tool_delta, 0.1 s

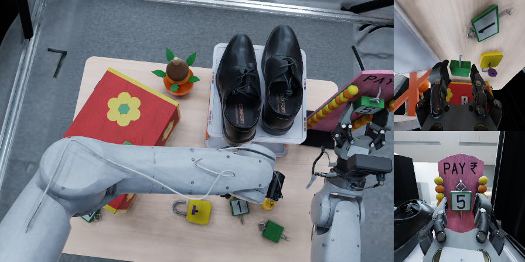R 353 637 208, 14 -49 86, 99 0 -16, 64. L 78 863 81, -10 99 5, -32 2 -95, 47. Camera 943, 0 97 24, 100 0 0

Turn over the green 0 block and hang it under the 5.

R500500500500500500501 L499507468492506487486
